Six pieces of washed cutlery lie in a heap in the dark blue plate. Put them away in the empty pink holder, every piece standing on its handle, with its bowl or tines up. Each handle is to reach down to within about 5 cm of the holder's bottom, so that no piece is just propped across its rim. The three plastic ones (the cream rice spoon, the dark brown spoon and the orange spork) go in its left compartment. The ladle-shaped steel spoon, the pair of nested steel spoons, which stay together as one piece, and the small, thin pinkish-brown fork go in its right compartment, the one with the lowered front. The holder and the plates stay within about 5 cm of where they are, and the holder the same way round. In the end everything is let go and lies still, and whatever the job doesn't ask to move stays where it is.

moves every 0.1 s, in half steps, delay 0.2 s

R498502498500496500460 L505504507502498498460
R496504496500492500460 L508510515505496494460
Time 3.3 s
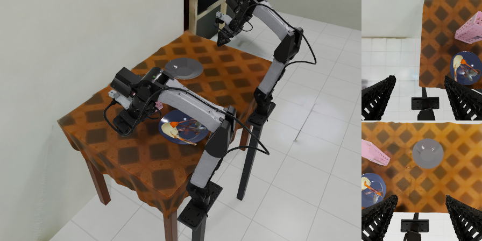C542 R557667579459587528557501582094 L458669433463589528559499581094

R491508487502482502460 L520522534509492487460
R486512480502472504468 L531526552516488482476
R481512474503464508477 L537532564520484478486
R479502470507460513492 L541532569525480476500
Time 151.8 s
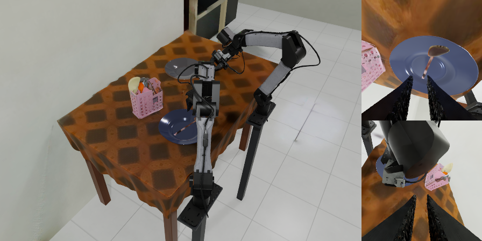C542 R535690544424546454435449556023 L516725511468595498571523434029

L508516467471518491500
L507518469473516491500
L506514466473512493500
L503514468475512493500
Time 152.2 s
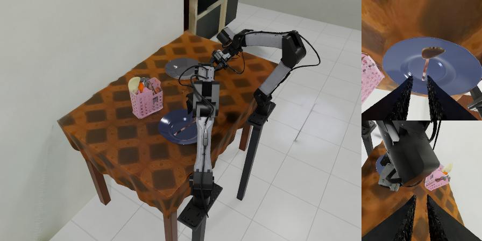C542 R535690544424546454435449556023 L517729511469595494565517426029

L503514468475510493500
L504510466477508493500
L504506466479506494500
L504502466481504494500
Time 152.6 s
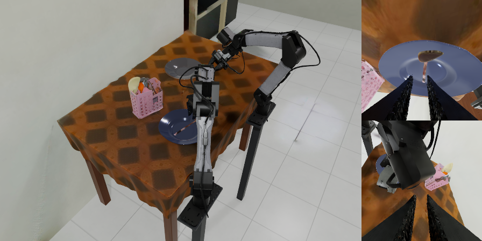C542 R535690544424546454435449556023 L517731511469595492561513422029

L502500466480502496500
L502500466480500496500
L502498466480500496500
L502500466482500496500
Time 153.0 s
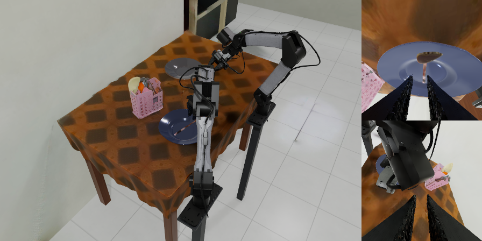C542 R535690544424546454435449556023 L517732511470595491560511420029

L502500466482500496500
L502500466482500496500
L502500466482500496500
L502500466482500496500
L502500466482500496500
L502500466482500496500
L501500468482500496500
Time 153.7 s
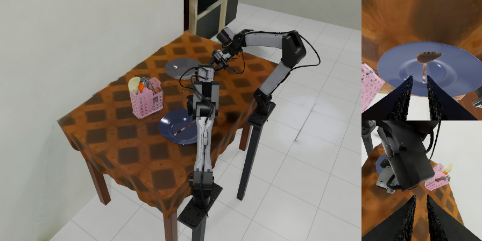C542 R535690544424546454435449556023 L517732511470595490560511420029

L503500474486500497500
L502500482490502497500
L499498486492500499500
L499498488492500499500
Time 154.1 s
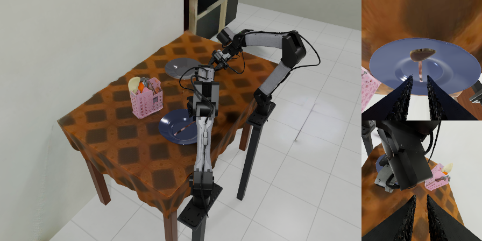C542 R535690544424546454435449556023 L518732508471595486560507420029

L499498488494500499500
L499498490
L499498488
L499498488
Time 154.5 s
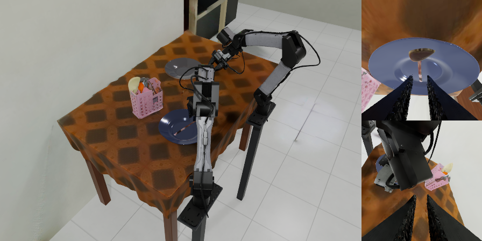C542 R535690544424546454435449556023 L518732508471595486559506420029

L499498488
L499498488
L499498488
L500504496
L501512506500500500500
L501522514500500500500
L498530518500500502500
L498534518498500502500
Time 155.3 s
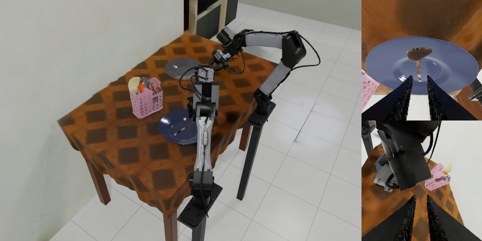C542 R535690544424546454435449556023 L518733507471594484559504420029

L498524516
L498510516
L499500514
L499498514
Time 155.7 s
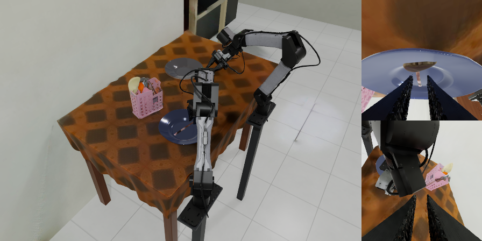C542 R535690544424546454435449556023 L518738508471594481559502420029

L499500510
L499500510
L499500510
L499500510
L499500510
L499500510
L497502510
L497502506
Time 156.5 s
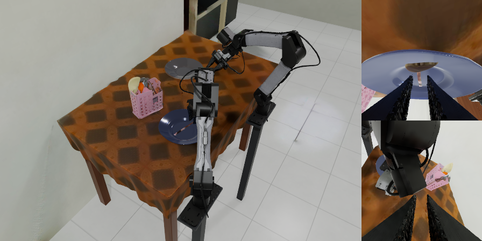C542 R535690544424546454435449556023 L518737509471594482559503420029

L498504504
L498502504
L498502504
L500502504
L500502504
L498502504
L498502504
L500502504
L498502504
L498502504
L498502504
L500502504
L500502504
L500506504
L500508504
L500510504
L500512504
L500512504
L500512504
L500512504
L500512504
L500512504
L500510502
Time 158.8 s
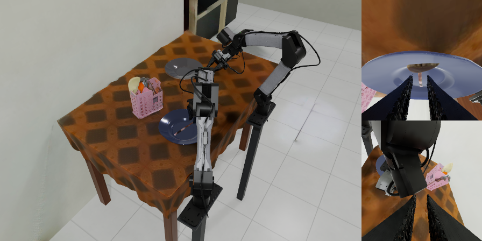C542 R535690544424546454435449556023 L518737509471594482559503420029

L500508498
L498506496
L498506496
L498504496
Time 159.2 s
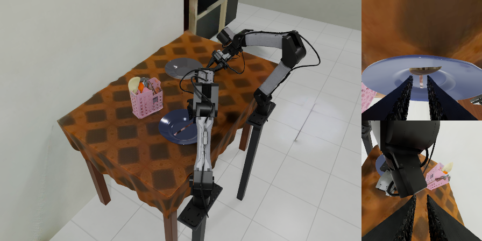C542 R535690544424547455435449556023 L518738510471594484559504420029

L499504494
L499504494
L499504494
L499504494
L499504494
L498502496
L498502496
L498502496
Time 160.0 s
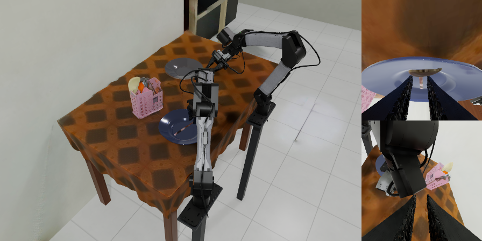C542 R535690545424547455435449556024 L518739510471594484559504420029

L498502496
hold
hold
L498500498498500500470
L500500498500498500470
L500500498500498500489
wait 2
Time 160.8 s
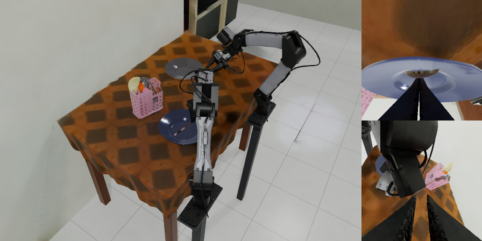C542 R535690545424547455435449556023 L518739510471594483559504420002

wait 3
L500492502502500500498
L500486504506500501498
L500468504510500499498
L502450504514500499498
L501424506520500498498
R501506506 L501398508526500497498
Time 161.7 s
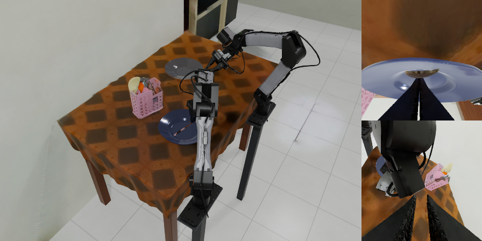C542 R535689544424545454435449556023 L518739509471594483559504420002

R501506506 L501372510532500497498
R501506506 L503358514539500496498
R499506506 L503376512534500498498
R499506506 L501400508528500497498
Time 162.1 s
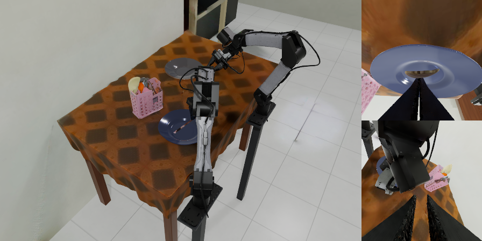C542 R535689544424544453435449556023 L518732509471595490559509420002

R499506506 L501432506518500498498
R501506506 L502448504514500499498
R501506506 L502452504514500499498
R499506506 L502452504514500499498
